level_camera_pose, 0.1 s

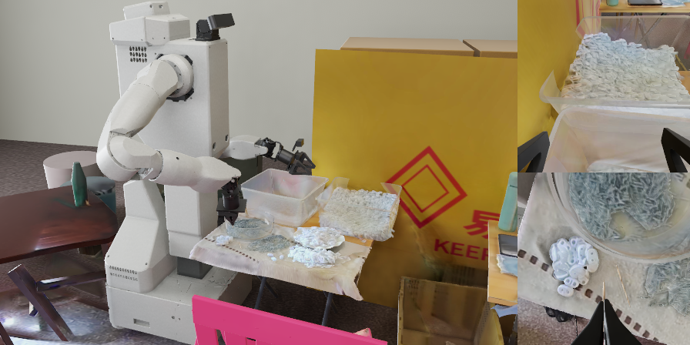R -94 806 1674, 3 94 34, 99 1 -11, 1. L 221 721 2016, 88 37 -30, -33 1 -95, 89. Camera 902, 0 34 94, 100 0 0
R476701669503594534599501489001 L555680754588537470467501405089

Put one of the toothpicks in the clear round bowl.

R480700676502593537600501492000
